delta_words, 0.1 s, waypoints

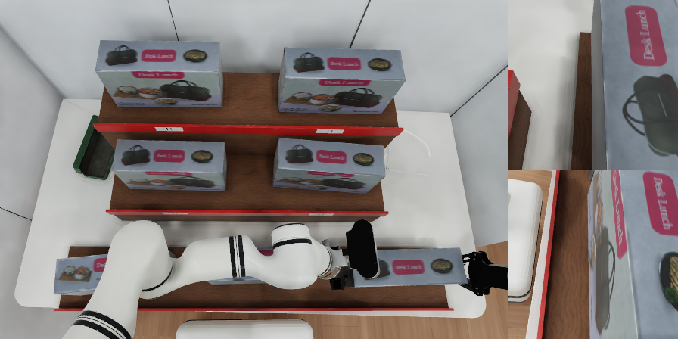R 481 813 69, -39 89 22, -2 -25 97, 23. L 220 817 67, 45 89 -1, 3 -2 -100, 23. Camera 955, 3 94 35, 100 -3 0

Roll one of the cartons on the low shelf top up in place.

R left 14 down 23 away 1 tipaway 0 open 1 L right 23 down 15 near 5 tipright 3 open 1
